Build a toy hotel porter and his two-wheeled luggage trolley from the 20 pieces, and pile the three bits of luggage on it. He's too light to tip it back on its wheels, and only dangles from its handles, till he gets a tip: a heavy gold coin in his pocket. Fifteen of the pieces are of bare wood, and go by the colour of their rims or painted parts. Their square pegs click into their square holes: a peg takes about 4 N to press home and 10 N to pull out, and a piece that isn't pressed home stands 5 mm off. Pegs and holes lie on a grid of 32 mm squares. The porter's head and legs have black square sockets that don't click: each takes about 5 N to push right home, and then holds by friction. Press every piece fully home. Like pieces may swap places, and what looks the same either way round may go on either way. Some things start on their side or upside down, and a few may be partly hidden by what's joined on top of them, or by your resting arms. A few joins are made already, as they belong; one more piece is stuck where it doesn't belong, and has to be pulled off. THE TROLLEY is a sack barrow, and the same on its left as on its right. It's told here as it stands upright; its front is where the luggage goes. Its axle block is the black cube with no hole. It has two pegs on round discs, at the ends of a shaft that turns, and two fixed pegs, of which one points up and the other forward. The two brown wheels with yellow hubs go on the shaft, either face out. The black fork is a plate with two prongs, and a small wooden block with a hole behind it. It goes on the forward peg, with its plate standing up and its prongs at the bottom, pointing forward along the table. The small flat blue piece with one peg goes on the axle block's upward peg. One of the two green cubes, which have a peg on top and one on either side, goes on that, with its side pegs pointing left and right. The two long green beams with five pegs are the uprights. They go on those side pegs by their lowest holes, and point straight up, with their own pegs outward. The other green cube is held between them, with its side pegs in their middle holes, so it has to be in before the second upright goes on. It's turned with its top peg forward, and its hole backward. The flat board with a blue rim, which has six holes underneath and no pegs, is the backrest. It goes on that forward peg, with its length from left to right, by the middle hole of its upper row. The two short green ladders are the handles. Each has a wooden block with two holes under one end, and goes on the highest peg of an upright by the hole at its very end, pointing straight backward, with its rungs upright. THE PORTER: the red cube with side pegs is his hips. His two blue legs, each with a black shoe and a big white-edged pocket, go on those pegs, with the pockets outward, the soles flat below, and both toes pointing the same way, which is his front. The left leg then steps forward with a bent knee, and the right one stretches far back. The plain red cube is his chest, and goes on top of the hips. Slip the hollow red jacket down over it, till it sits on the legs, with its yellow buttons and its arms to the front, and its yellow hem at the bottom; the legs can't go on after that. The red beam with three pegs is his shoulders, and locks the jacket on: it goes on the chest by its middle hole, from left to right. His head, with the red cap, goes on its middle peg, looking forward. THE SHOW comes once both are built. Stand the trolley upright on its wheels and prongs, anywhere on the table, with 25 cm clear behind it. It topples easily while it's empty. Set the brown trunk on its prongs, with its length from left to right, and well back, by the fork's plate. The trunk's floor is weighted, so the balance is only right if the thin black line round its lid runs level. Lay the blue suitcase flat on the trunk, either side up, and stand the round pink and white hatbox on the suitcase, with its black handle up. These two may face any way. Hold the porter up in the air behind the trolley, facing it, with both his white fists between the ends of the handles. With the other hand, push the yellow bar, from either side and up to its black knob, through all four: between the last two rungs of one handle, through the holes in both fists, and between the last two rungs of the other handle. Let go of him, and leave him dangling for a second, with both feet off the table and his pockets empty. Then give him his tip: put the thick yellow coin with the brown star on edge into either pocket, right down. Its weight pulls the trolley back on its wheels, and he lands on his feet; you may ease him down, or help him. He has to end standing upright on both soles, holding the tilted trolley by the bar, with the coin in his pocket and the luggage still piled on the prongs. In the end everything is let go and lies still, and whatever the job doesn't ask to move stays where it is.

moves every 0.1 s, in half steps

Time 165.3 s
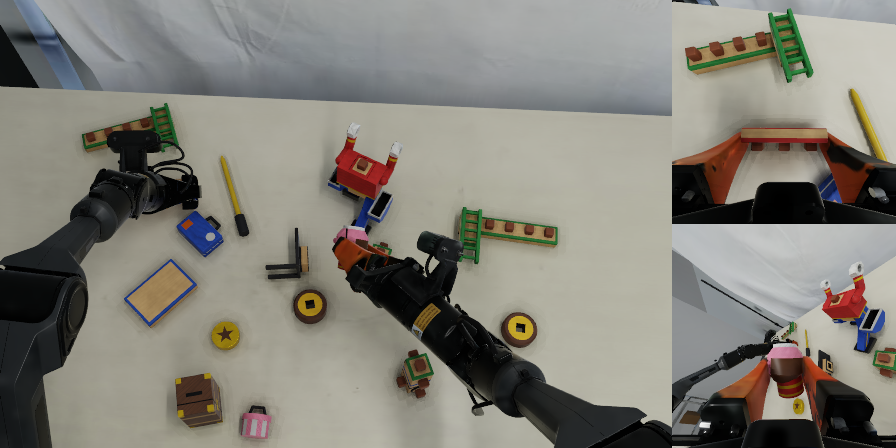C562 R503695343436521574557577527041 L425742393496587548600503502095

R472474469497486510490 L502460498
R459462450495478514490 L514442501508498496490
R453458436493472516490 L526426507518496491490
R457468442493474514490 L532430508519494489490
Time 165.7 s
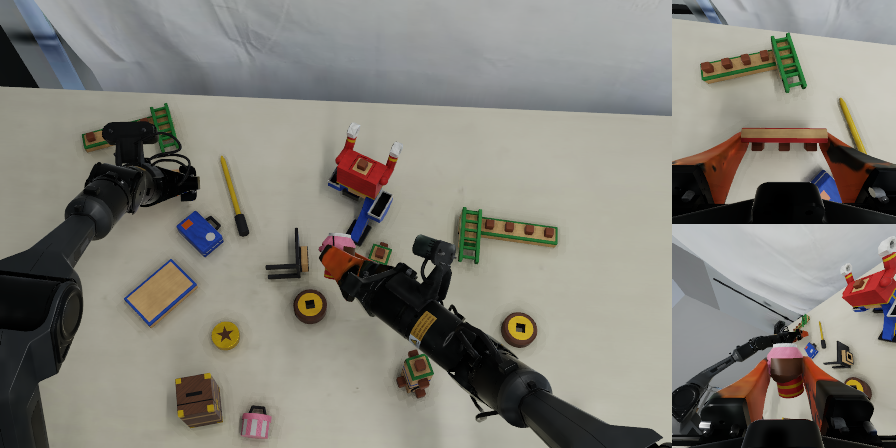C562 R498689337427517567547583530041 L426734395497585552600501504095

R459470438491474513490 L548434505525494483490
R460470432491472513490 L560434505531496478490
R469476446492478508490 L552448503527498483490
R478484467494482504490 L556444501527498479490
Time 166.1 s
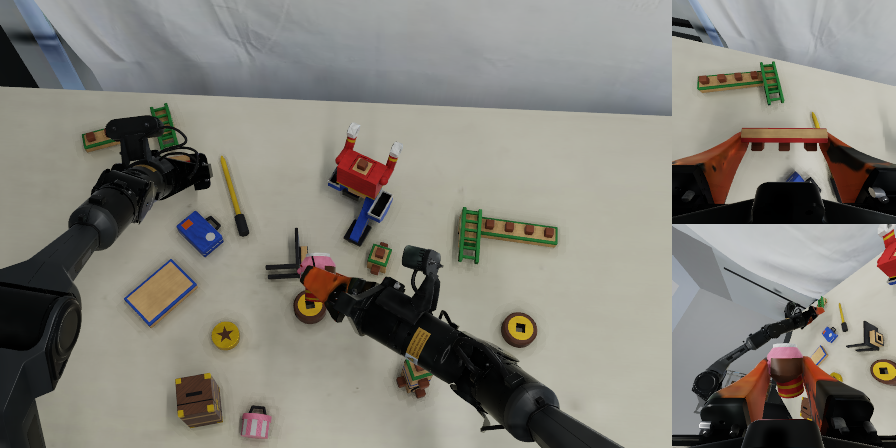C562 R492684328418514556537587532041 L433726396503577564599491507095

R485486485494488502490 L562438497529500474490
R488486495496490502490 L556444495525500477490
R492486500 L562440491525502475490
R496488506 L567436484525504473490
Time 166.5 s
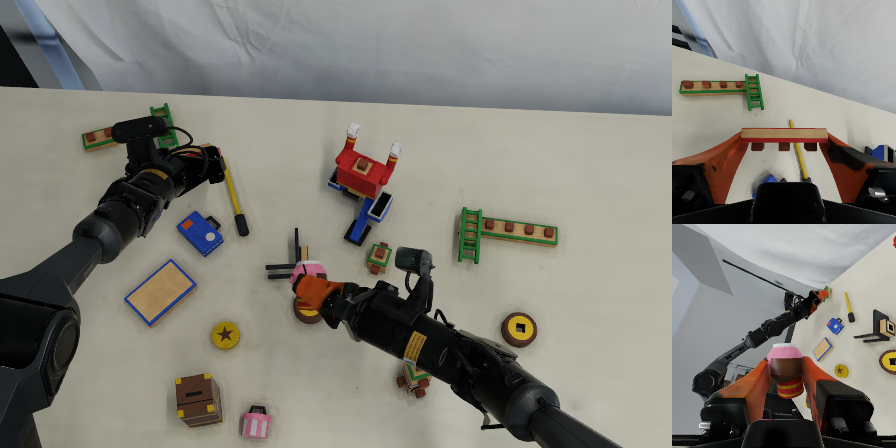C562 R490683325415515551534589531041 L441719395512567573597477506095

R500490508 L561444483521504475490
R500492508 L565442478520506471490
R500492508 L567440474518508467490
R500492508 L563444473516508469490
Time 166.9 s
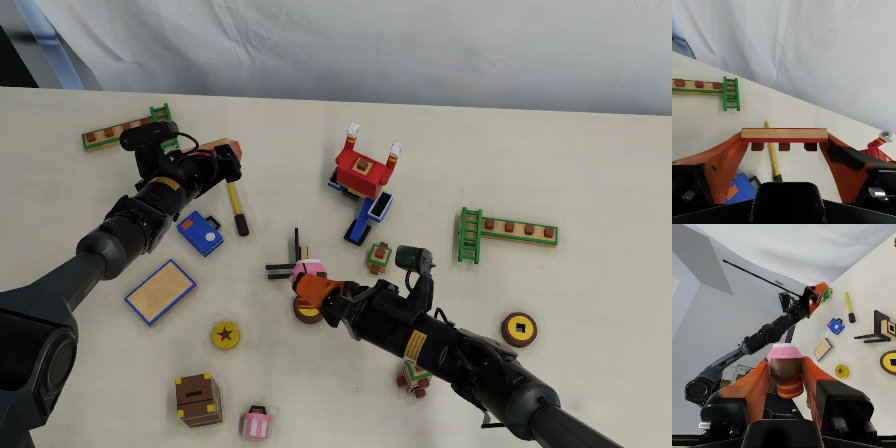C562 R490683325415515551534589531041 L451711392523557579593462501095

R500494506 L566442466516512469490
R500498504 L568442460516514469490
L562448463512512469490
L564446457510514469490
